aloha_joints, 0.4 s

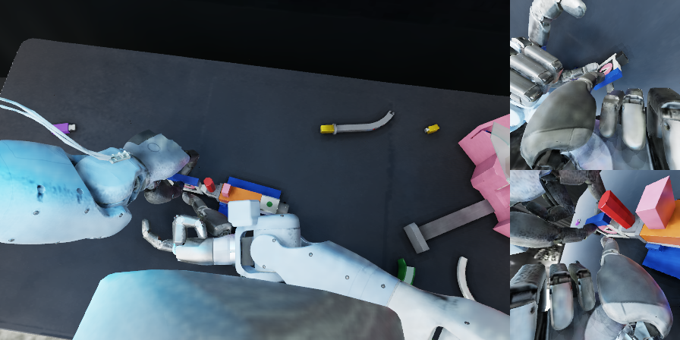R joints 45 -20 11 79 104 -26 -21, 373 154 54, 74 67 -8, 64 -74 -21, 72, tips -63 -51 200, -62 -135 201, -27 -76 98, -7 -80 92, 11 -87 83. L joints 122 -24 -71 106 -66 -26 -20, 426 129 60, 1 -6 -100, 98 -19 2, 10, tips -43 87 192, -43 105 192, -22 76 100, -3 78 94, 16 85 83. Camera 201 -15 773, 33 2 -94, 5 -100 0
[2.129, -0.421, -1.231, 1.842, -1.150, -0.459, -0.357, 0.10, -0.043, 0.087, 0.192, -0.043, 0.105, 0.192, -0.022, 0.076, 0.100, -0.003, 0.078, 0.094, 0.016, 0.085, 0.083, 0.789, -0.355, 0.185, 1.386, 1.817, -0.462, -0.374, 0.76, -0.063, -0.051, 0.200, -0.062, -0.135, 0.201, -0.027, -0.076, 0.098, -0.007, -0.080, 0.092, 0.011, -0.087, 0.083]

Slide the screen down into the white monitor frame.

[2.130, -0.422, -1.233, 1.844, -1.152, -0.460, -0.357, 0.24, -0.045, 0.082, 0.195, -0.045, 0.109, 0.194, -0.022, 0.076, 0.100, -0.003, 0.078, 0.094, 0.016, 0.085, 0.083, 0.789, -0.355, 0.185, 1.386, 1.817, -0.462, -0.374, 0.79, -0.063, -0.051, 0.200, -0.062, -0.135, 0.201, -0.027, -0.076, 0.098, -0.007, -0.080, 0.092, 0.011, -0.087, 0.083]
